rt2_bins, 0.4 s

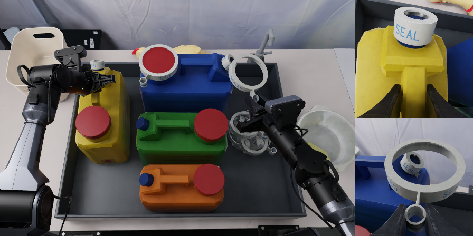R 335 -187 311, 90 32 -29, 30 -95 -13, 19. L 431 240 241, 47 -16 -87, 4 -98 20, 24. Camera 2 23 920, 42 -2 -91, -2 -100 1

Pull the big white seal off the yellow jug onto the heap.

0 121 103 92 127 150 123 255 128 128 128 128 128 128 255
